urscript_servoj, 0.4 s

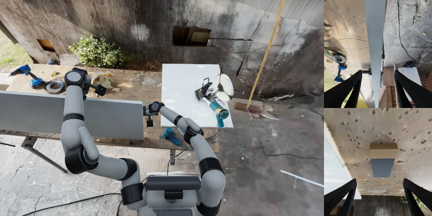R joints -64 -10 -59 -48 -73 -36 -53, 581 123 76, 46 5 -89, -8 100 1, 78. L joints -9 154 19 -93 44 -17 -91, 423 432 463, 2 36 -93, -100 6 0, 54. Camera -127 38 1149, 57 -1 -82, -2 -100 0
servoj([-1.1091, -0.1758, -1.0320, -0.8345, -1.2809, -0.6290, -0.9235]) # right
rq_move(35) # right
servoj([-0.1529, 2.6824, 0.3381, -1.6271, 0.7680, -0.2895, -1.5860]) # left
rq_move(103) # left

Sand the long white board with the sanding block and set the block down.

servoj([-1.1270, -0.1018, -1.0136, -0.9394, -1.2419, -0.6487, -0.9853]) # right
rq_move(34) # right
servoj([-0.1430, 2.6848, 0.3639, -1.5886, 0.7842, -0.3109, -1.6107]) # left
rq_move(101) # left
